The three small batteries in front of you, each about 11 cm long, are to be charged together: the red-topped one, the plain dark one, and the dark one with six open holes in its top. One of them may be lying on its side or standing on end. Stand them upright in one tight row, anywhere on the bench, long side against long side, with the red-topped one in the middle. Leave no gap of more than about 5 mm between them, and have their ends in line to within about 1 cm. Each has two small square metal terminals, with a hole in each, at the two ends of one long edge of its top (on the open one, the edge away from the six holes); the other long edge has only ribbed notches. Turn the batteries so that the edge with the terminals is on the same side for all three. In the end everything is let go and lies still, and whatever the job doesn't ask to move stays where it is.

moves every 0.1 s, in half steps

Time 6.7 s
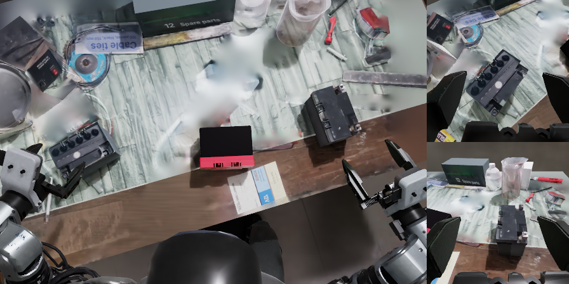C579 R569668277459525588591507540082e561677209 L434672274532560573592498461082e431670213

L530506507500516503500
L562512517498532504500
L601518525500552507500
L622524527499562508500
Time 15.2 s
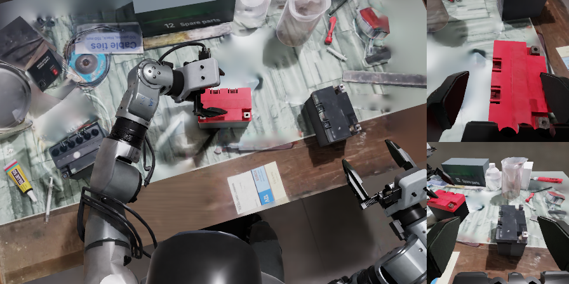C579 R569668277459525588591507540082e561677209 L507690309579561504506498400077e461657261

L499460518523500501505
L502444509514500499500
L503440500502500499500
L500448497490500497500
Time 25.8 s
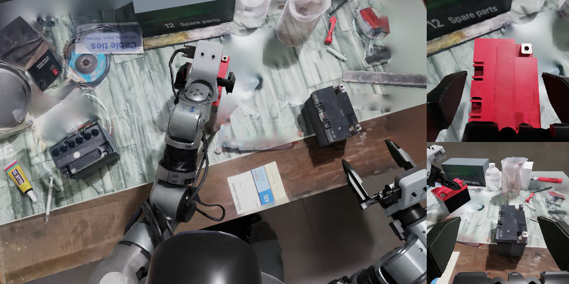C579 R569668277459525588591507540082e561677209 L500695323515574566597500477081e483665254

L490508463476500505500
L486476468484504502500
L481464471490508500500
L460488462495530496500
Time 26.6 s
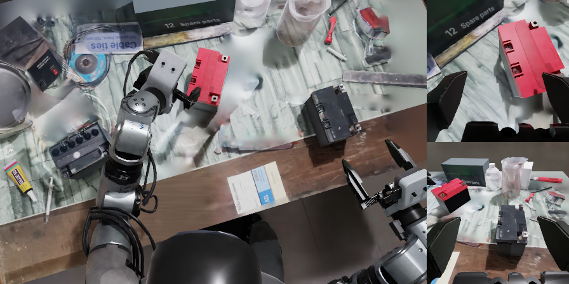C579 R569668277459525588591507540082e561677209 L484687315541569560582501443081e456669252

L423516425501566482500
L401510419500556483500
L389504413498548484500
L373500412497532490500
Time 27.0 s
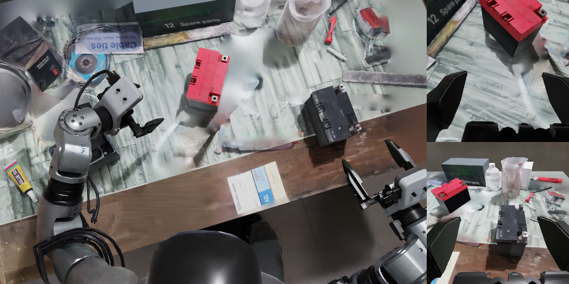C579 R569668277459525588591507540082e561677209 L467689301564565542557498418081e435667238

L369498413498520494500
L366496412497508500500
L363494412498500504500
L370492417498492507500
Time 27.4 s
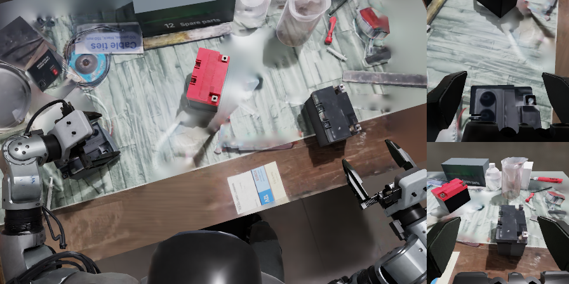C579 R569668277459525588591507540082e561677209 L447691285567566534547497412081e427662224

L378488426498490507500
L401488443498488507500
L418492456498488504500
L445496473497488502500e488470474
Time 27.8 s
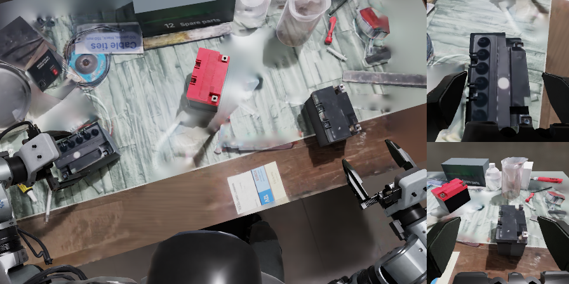C579 R569668277459525588591507540082e561677209 L435689276565568534547500412081e425659217

L461498484496486501500e490472483
L476498491494488499500
L482500493495486496500
L478502491494488499500
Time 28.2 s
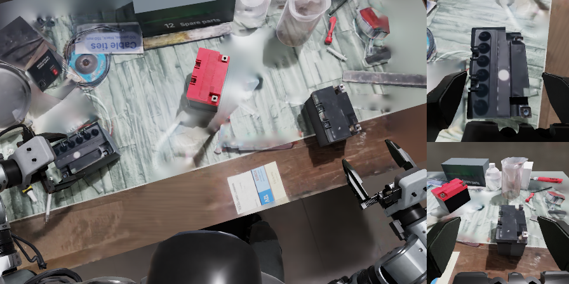C579 R569668277459525588591507540082e561677209 L433689275564568535548501412081e424657216

L478502491494488499500
L482500496496490501500
L488500497497494500500
L493500498
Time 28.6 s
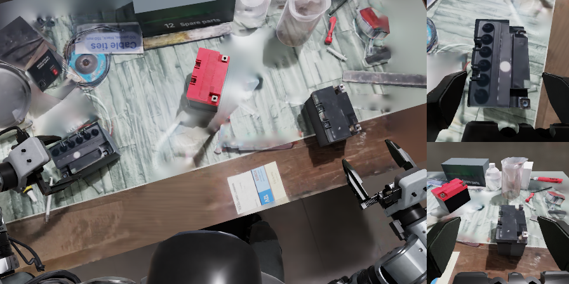C579 R569668277459525588591507540082e561677209 L431689274562569537552499414081e423656215

hold
hold
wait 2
L508508504
L514514509498502501500
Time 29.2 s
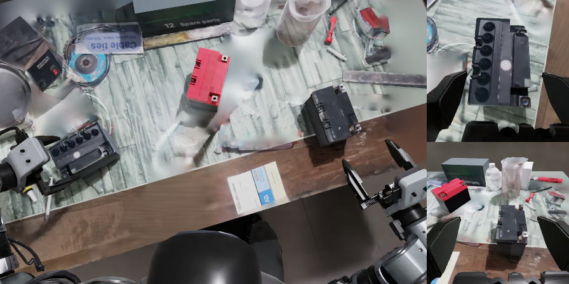C579 R569668277459525588591507540082e561677209 L431689275562569537552499414081e423657215

L519526513
L520534510
L519540509e500502507
L519540509e500500507
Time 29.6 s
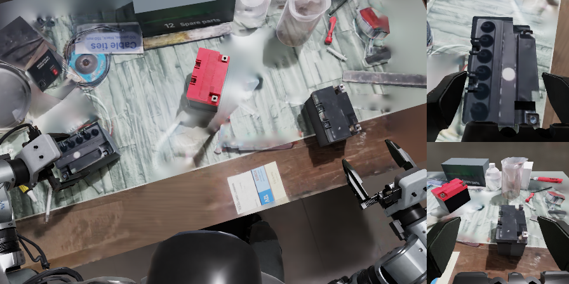C579 R569668277459525588591507540082e561677209 L434694277562570536551499414081e424658216

L517534510
L516530508
L510520503499500498460
L503512500500500500460
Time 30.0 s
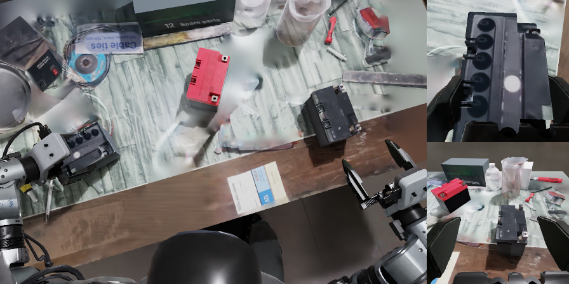C579 R569668277459525588591507540082e561677209 L436698278562569536551499414068e424659217

L502506499500502500460
L502506499500500500460
L502506499497500500460
L502492499
L503476498
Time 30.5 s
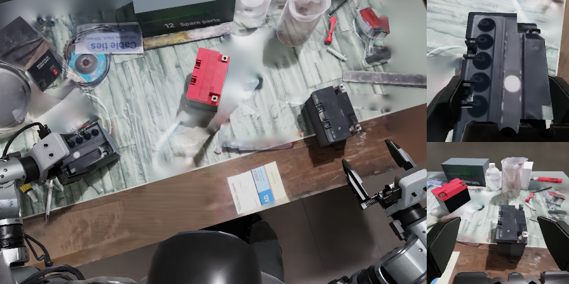C579 R569668277459525588591507540082e561677209 L436698278562569536551499414068e424658217

L502462499
L503448500
L506452508506504498490
L507456517513506498490e494478502
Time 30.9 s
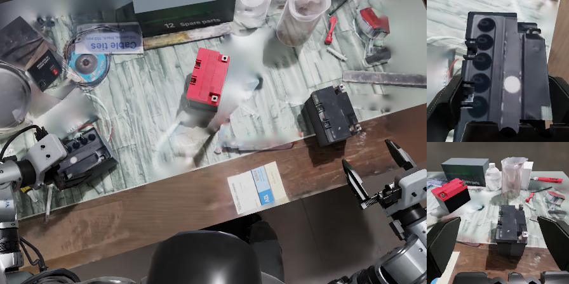C579 R569668277459525588591507540082e561677209 L435697275561572532554492416068e423656216

L508460521516506498490e495482504
L507464520516506501490
L509468518513506498490
L507468520514506499490
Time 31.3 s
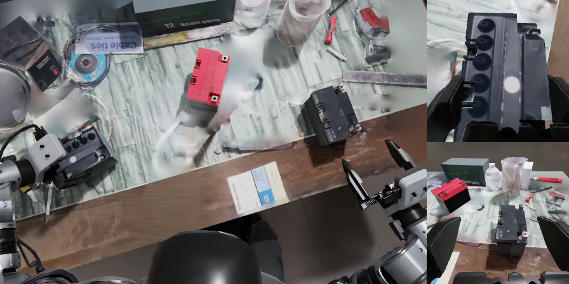C579 R569668277459525588591507540082e561677209 L436695276562571533553494415068e423654216

L507470520513506498490
L501480512509502498490
L501492504
hold
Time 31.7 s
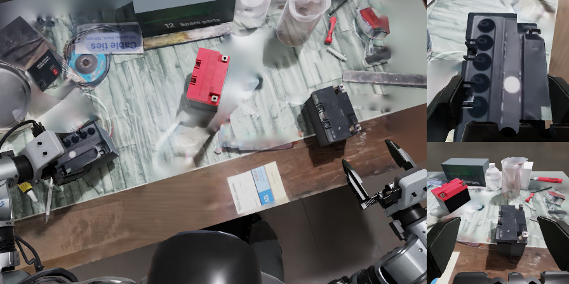C579 R569668277459525588591507540082e561677209 L436692278563569535551498414068e423654217

hold
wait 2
L507500527498488501490
L515500554500478500490
L529500590500464500490
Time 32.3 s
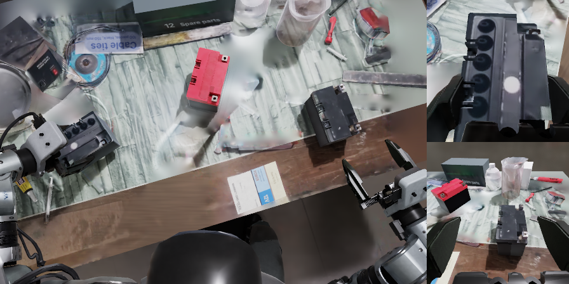C579 R569668277459525588591507540082e561677209 L437691284559569542558499419068e423655220

L541502606498456501490
L553512613494450499490
L559516611491448502490
L573516603492450503490
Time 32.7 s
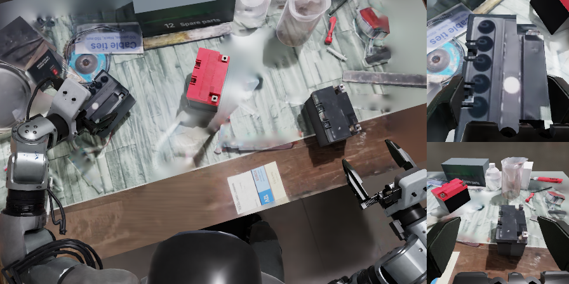C579 R569668277459525588591507540082e561677209 L447691305545569557580497440068e429660235

L581512597494452505490
L590506585498454507490
L600498578500458507490
L595488562503466508490
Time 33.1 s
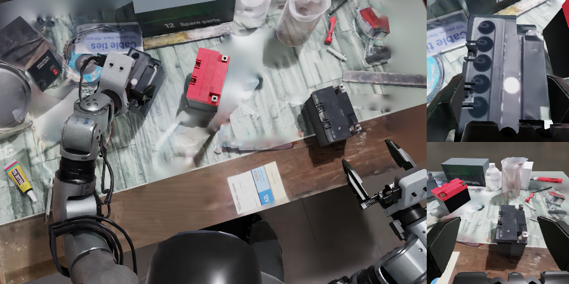C579 R569668277459525588591507540082e561677209 L465695318529573562593493464068e445666249

L583478556507470510490
L558472545510478510490
L544472540513484511490
L527468530514494509490
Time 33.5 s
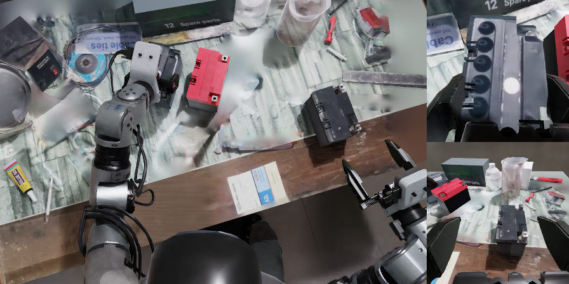C579 R569668277459525588591507540082e561677209 L474696322519575564597495478068e457667255

L521464525516500508490
L518464521515504507490
L520464520515504507490
L521464519514506505490
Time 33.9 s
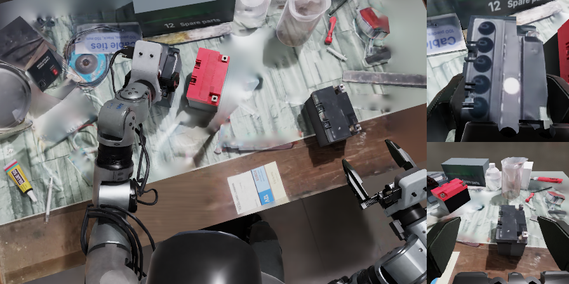C579 R569668277459525588591507540082e561677209 L473696323516575564598496480068e458667255

L521464519515506507490
L519468519514506505490
L513474515511504502490
L507484510506502501490
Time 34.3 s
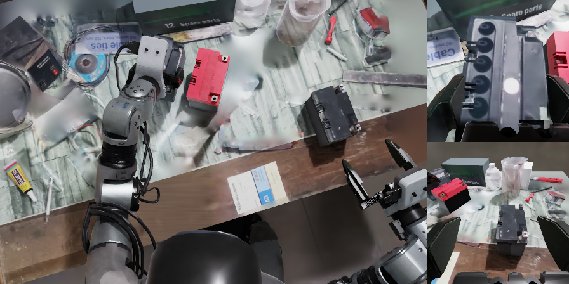C579 R569668277459525588591507540082e561677209 L476692325517572568597499477068e459667256

L502492503
hold
hold
hold
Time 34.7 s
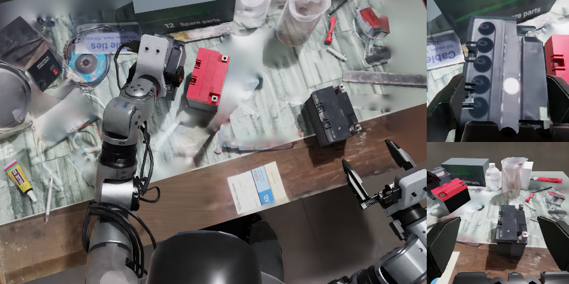C579 R569668277459525588591507540082e561677209 L476692325517571568597499477068e460666256

hold
hold
L508512504
L518522507
L515530507
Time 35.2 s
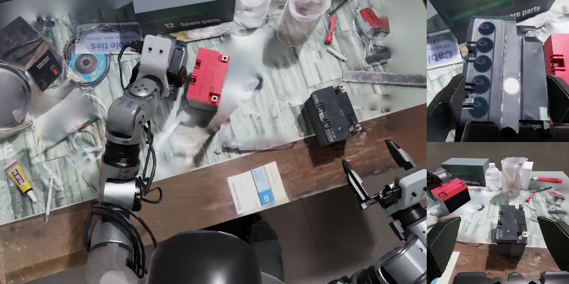C579 R569668277459525588591507540082e561677209 L478693325517572568597499476068e460667256

L508528504
L497522500
L495518496
L498512497500502500514
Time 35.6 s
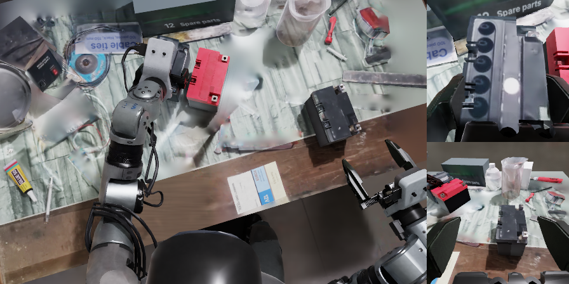C579 R569668277459525588591507540082e561677209 L478696326517571568597499477068e461668255

L499506498502502499514
L499508496500502500513
L490564465476500505500
L488570464474498505500
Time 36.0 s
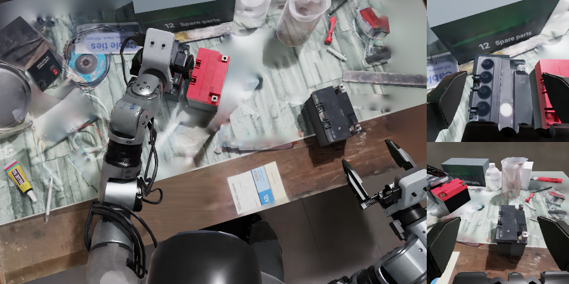C579 R569668277459525588591507540082e561677209 L479689330519563575597500476081e461667256

L488570464474498505500
L491554472481498504500
L496532481486500491500
L499514486488500477500
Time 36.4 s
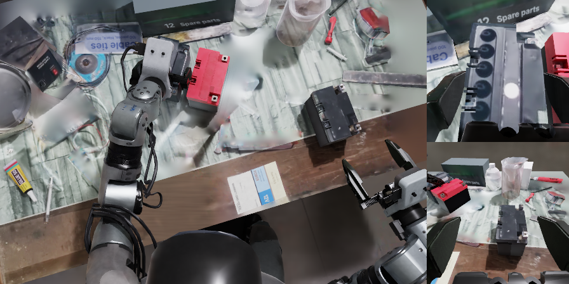C579 R569668277459525588591507540082e561677209 L478696326519570569597497476081e460668255

L500502490486500458500
L497494492487500448500
L495492494487500448500
L499486498490500453500
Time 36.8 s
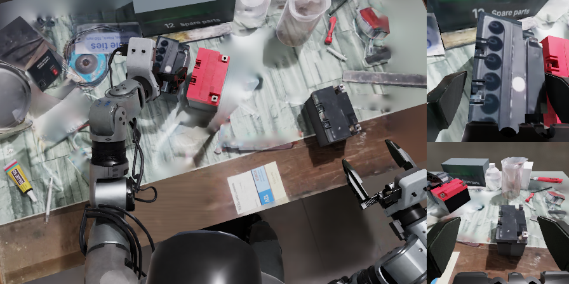C579 R569668277459525588591507540082e561677209 L477695325538567564593469478081e457667255

L506488498494500468500
L510492497495500479500
L524494495497500490500
L536498491498502494500
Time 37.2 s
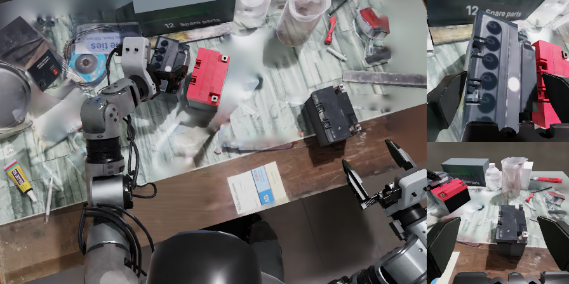C579 R569668277459525588591507540082e561677209 L478694325543565563589459480081e457666255

L543496491
L554494485501504494500
L560494483498506491500
L560492483500508490500
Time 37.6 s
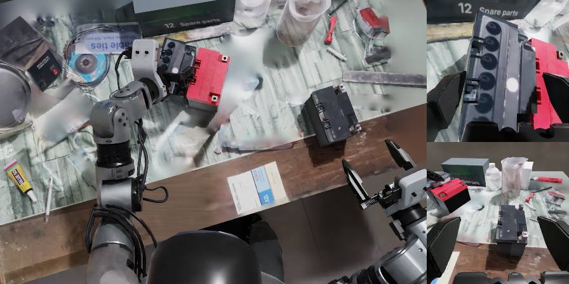C579 R569668277459525588591507540082e561677209 L483694324541565564590461482082e460669255

L543494488500508493500
L537494490501508492500
L536494491500510490500
L536492491500510490500
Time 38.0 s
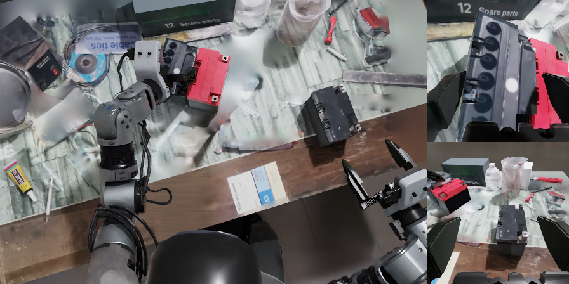C579 R569668277459525588591507540082e561677209 L483694324539565565591462484082e461669254

L535494490499512488500
L535494490499512488500
L536494491499512488500
L536494491498510491500
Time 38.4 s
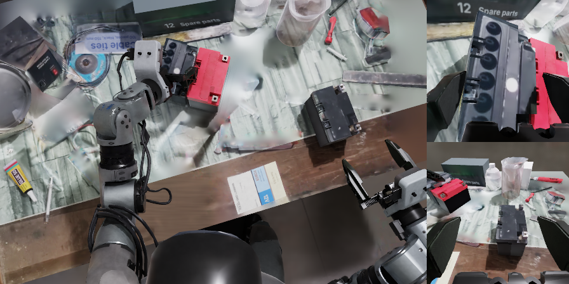C579 R569668277459525588591507540082e561677209 L483694324539565565591462483082e461669254

L536494491498510491500
L536494491498510491500
L536494491500512490500
L535494490500512490500
L542494489500512490500
L546494488499510488500
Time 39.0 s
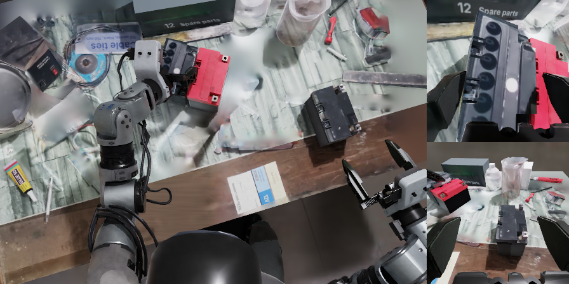C579 R569668277459525588591507540082e561677209 L483694324539566565591462484082e461669254

L549494486499510488500
L549492486499512488500
L554494485499514488500
L557494486499516488500
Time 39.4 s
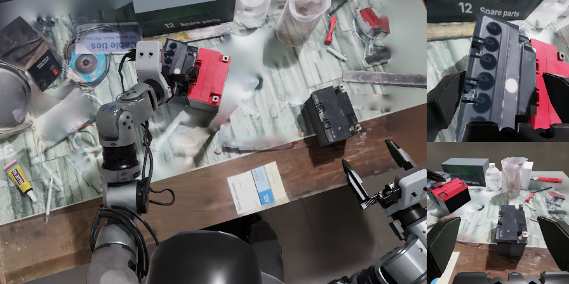C579 R569668277459525588591507540082e561677209 L483694324537566566592463486082e462670254

L558492485499516488500
L558492485499516486500
L558492485499516486500
L555492484499516486500
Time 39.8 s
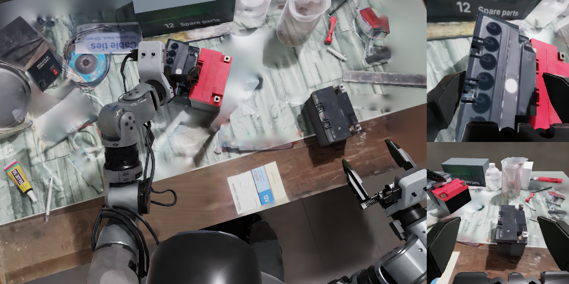C579 R569668277459525588591507540082e561677209 L484694323537566566592464485082e463670254

L552492487499516486500
L549494486499516486500
L549494486498516487500
L549492486498516487500
L549494486498516487500
R503508508492500496500 L528486491499514486500
R505516516484498495500 L506480498501514487500
